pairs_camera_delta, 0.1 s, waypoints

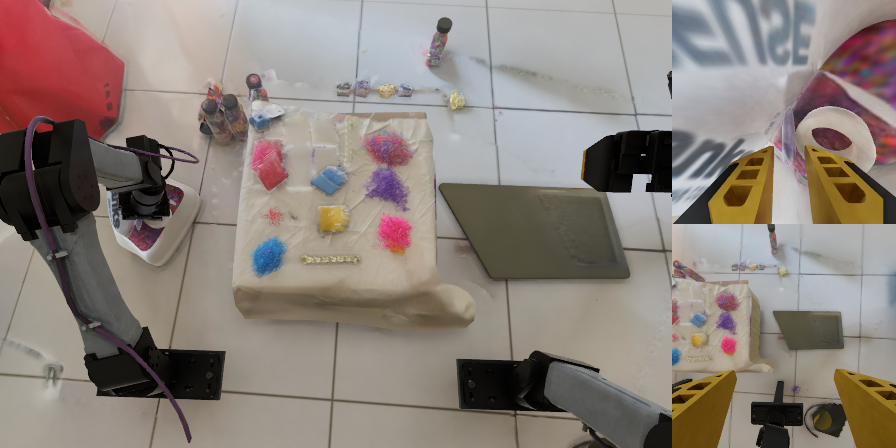R 360 -71 466, -2 -15 99, 100 1 2, 93. L -467 -22 924, -51 32 80, 84 1 54, 26. Camera 962, 0 -31 -95

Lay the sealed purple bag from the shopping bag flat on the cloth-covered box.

R: position x=+0 y=+0 z=+0 | L: position x=-1 y=+0 z=-1 rotation rx=-0.4 ry=-0.4 rz=+0.1 grip=-26
